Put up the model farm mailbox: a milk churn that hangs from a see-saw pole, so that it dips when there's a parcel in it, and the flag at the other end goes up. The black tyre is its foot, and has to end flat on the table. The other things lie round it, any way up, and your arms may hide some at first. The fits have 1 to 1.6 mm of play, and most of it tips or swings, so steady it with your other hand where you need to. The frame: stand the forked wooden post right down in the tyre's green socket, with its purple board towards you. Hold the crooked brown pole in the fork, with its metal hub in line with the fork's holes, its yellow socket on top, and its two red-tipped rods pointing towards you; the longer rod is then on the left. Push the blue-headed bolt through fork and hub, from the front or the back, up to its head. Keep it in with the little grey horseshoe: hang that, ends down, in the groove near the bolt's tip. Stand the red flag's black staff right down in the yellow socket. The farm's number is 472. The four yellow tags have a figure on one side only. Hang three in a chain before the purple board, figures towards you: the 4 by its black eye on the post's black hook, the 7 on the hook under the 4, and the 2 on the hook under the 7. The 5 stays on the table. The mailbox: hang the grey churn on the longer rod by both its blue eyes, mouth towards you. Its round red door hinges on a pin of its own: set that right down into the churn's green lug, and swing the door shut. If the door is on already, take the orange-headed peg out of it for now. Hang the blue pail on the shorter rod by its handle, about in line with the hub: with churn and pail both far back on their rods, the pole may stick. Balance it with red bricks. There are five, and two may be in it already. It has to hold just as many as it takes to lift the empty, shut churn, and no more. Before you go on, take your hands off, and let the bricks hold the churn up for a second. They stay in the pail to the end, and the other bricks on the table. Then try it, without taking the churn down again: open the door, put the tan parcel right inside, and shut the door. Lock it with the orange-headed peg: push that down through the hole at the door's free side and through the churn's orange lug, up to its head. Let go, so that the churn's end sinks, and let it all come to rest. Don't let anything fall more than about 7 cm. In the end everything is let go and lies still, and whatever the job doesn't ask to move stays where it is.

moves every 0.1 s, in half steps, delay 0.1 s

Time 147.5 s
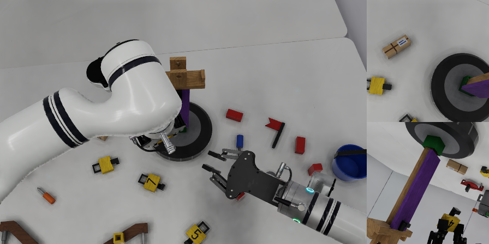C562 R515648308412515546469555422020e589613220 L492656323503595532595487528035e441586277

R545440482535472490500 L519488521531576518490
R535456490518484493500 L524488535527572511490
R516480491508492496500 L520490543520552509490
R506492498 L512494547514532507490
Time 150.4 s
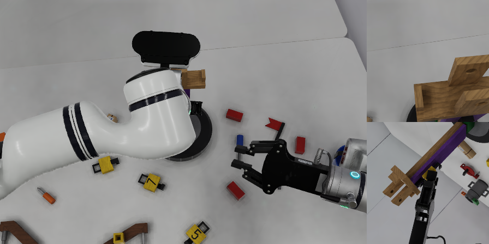C562 R522638305407513535483570430020e596609226 L499653338505587550600498493035e445583278

L502500500500478502490e538476502
L502498502502488500490
hold
L498508500
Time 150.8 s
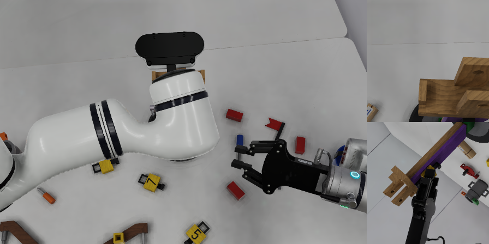C562 R522638305407513535483570430020e596609226 L499653338499586550600498505035e451580278

L498514500
L500512498e504494502
L500506498e504490502
hold
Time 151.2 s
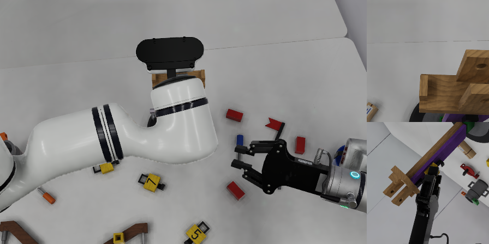C562 R522638305407513535483570430020e596609226 L499655338499586550600498505035e451580278

hold
hold
hold
R486524501492502498508 L498500500500500502514
R470548503484502493508 L498500500500500502509
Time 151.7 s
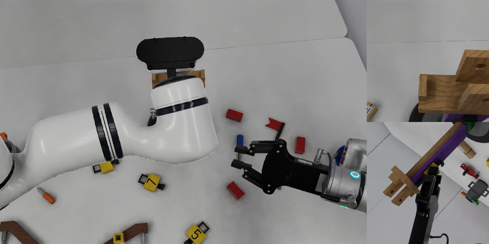C562 R521640305408514535483568429022e596609226 L499655338498586551600499505037e450579279

R456570504469508482505 L500482490500500500505
R452578506457512474500 L501466478
R464564502461514472500 L499452472498500498500
R480548507469514472500e527476525 L494448468496500496500e471468513
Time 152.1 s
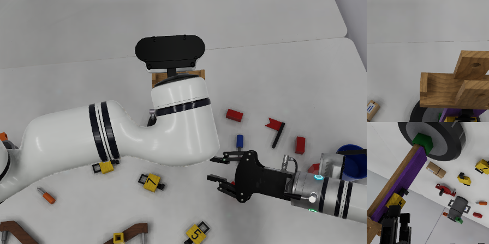C562 R512653305413534534485549414027e597608228 L499651335499587550600498506043e448578279

R486534507475512479500e522478533 L468454454491498482500e419480514
R488528505479512481500 L447460443485498471500
R488528503477512485500 L419478442478494465500
R488526505479512489500 L413488442474494459500
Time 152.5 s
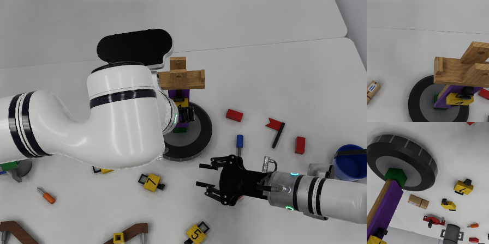C562 R509661304422554533481530406027e601604234 L494642324513590542598483506043e432576280

R480536507474516493500 L413482440468492454500
R470546505470518495500 L419472438464490454500
R453560510472518493500 L427464444462490458500
R443572513472518491500 L432460449462490462500
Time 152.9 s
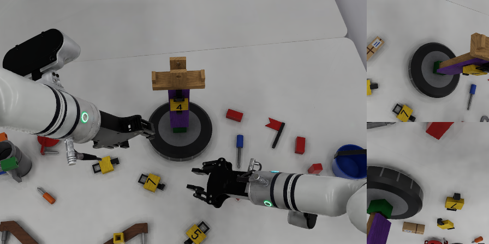C562 R504670305430564530469510406027e599605243 L479636311541588522588455516043e404580269

R447556513482510495500 L446464465473492475500
R457538512492504498500 L457474474483494485500
R480520507 L479486485492498494500
R490506502 L490498496
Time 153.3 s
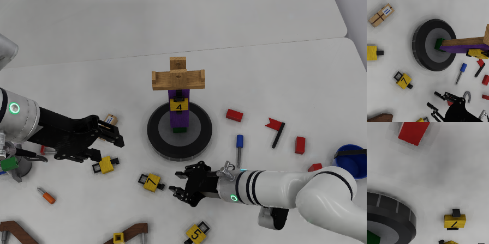C562 R495681307434570527462500407027e588612249 L470629305555583510578444528043e393580260

hold
hold
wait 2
R490530508
R481562511
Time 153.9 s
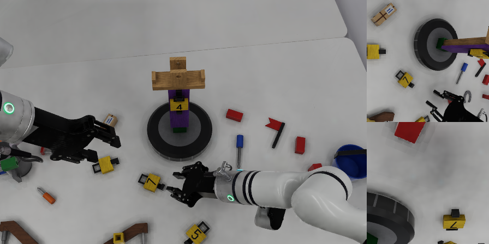C562 R495682308434570527462500407027e586613249 L470629304555583510578445528043e393580259

R469568511
R465560512
R465540510
R470528509
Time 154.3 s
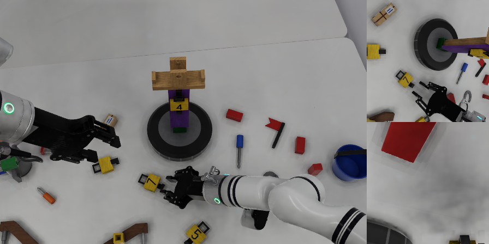C562 R489696310435571527462500407027e578616252 L470629304555583510578445528043e393580259

R480512507
R492502502
R500500502500500500478
R500500502500500500478
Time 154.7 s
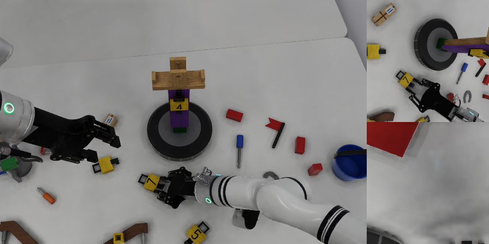C562 R487698311434571527462500407018e575617254 L470629304555583510578445528043e393580259

R500500502500500500488
hold
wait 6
R500478500 L501520522486484497504
R500458500 L502542542474466497500
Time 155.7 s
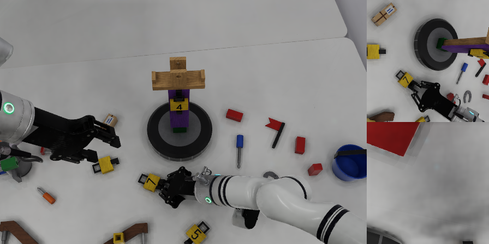C562 R487697311434571527462499408011e576617254 L469630305555583509578445531043e393581260

R504438504508496506490 L518556547458444496500
R510430504511492515490 L534558540446430493500
R512440509509492520490 L532554540444430493500
R509452514509494522490 L524548543448432495500
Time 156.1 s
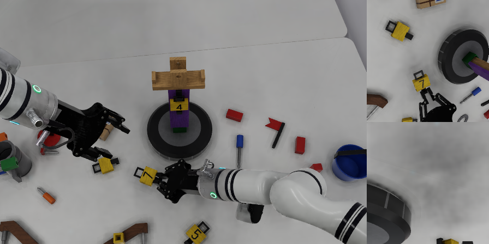C562 R486683311426562527468503405011e581615252 L473643315555584505546465581046e402584266

R507446518513494527490 L524544535466452498500
R503434516517492531490 L529544523480474499500
R495432518519492531490 L520526509490490498500
R489436517523490529490 L508508502
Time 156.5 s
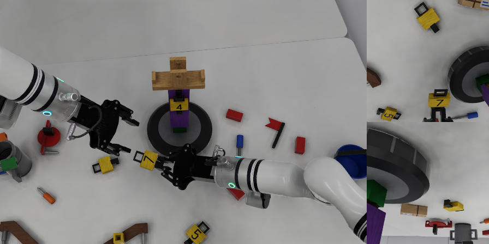C562 R487670316414543529474512404011e582616249 L476651320555584502525481595046e409585270

R489446517519492523490
R489458517511496519490
R492476510506498510490
R496492502
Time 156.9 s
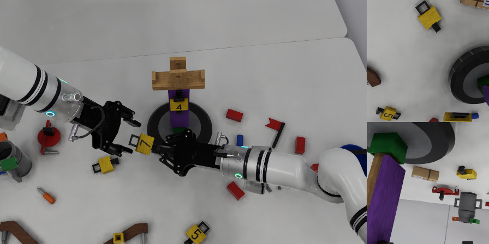C562 R486662320409528530475519405011e578618249 L476651320555584502525481595046e410586270

hold
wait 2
L514520503
L528540505498504496500
L532544502
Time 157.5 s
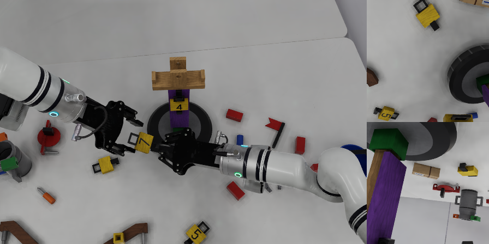C562 R486661320409528529475519405011e578618249 L478653320556583502525481595046e411587271

L528536499
L516520499
L504508498
L500502500500500502478
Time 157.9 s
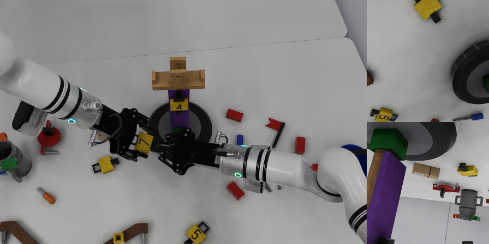C562 R486661320409528529475519405011e578618249 L483659320557582501526482595046e416589271

L498502500500500502478
L498500500502500500486
L498500500502500500490
L500500500500500500490
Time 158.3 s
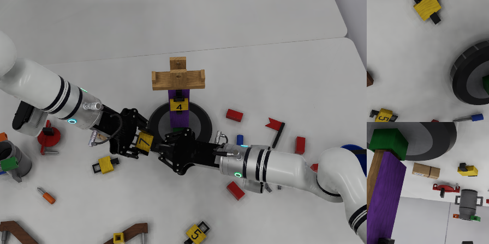C562 R486661320409528529475519405011e578618249 L483659320556583501526481595035e416589271

L500500500500500500490
hold
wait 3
R500500500500500500514
R500500500500500500509
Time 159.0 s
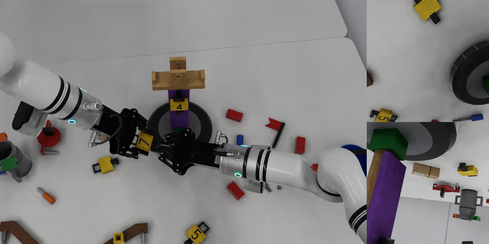C562 R486661320409528529475519405012e578618249 L483659320556583501526481595035e416589271

R500500500500500500506
hold
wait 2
R520494493
R539488488
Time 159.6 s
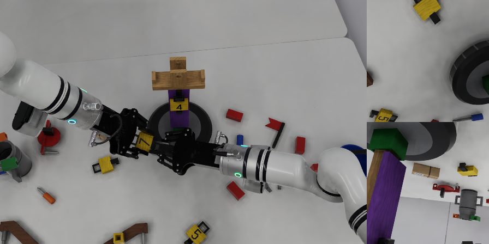C562 R486660319408528529476519405019e579617248 L483659320556583501526481595035e415589271

R555488485502500498500
R559486485
R572482463520494493500 L512512505511516515490
R585476446537490486500 L522524507523532527490
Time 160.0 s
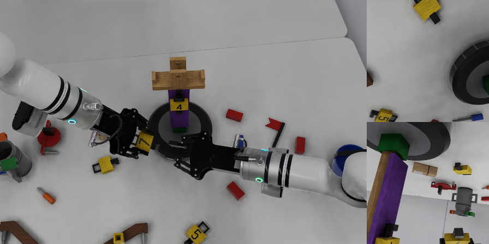C562 R495657315408527529477523405019e584616243 L482660320554584501528481594035e416589272

R587478438549486480500 L534522510540552538490
R583482438559482477500 L528522507550566546490
R566488451539488484500 L528514507552574547490
R552494464516496491500e508492458 L524510507552576545490
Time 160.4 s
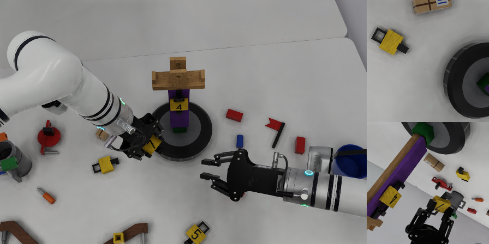C562 R513652302409529529494559420019e592612230 L486666322526596513573471562035e425586276

R527496483506498496500e499500478 L528504509552578543490
R508502494 L533502512552582541490
L543500522546578534490e534502504
L547500530541574530490e532504502
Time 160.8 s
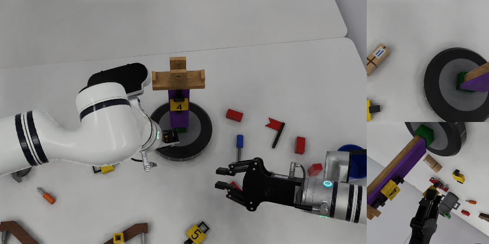C562 R516652300409530529495562421019e593611226 L490667324513593534598483509035e431584278

L538500540531554522490
L532498544521538515490
L515498531510518506490
L506498510
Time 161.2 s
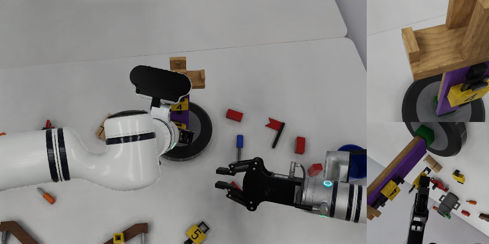C562 R516652300409530529495562421019e593611226 L497667332514587548596500471035e436584278

hold
hold
hold
L499500514
L499500524498500502490
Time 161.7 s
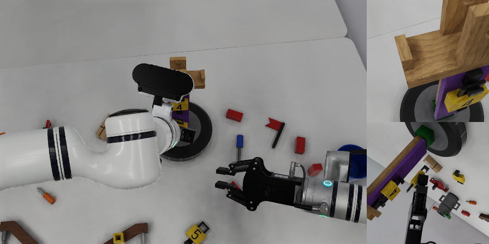C562 R516652300409530529495562421019e593611226 L497668333515587547596500471035e436583278

L499498522
L503498514
L504500506
hold
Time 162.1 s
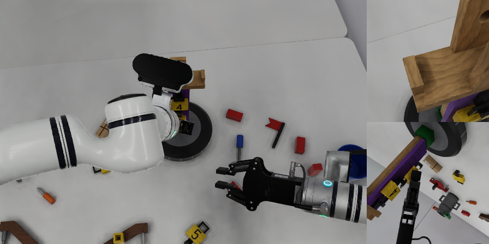C562 R516652300409530529495562421019e593611226 L497668336514587547596500471035e438583279

hold
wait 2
L504500500
L506500500
L508500500
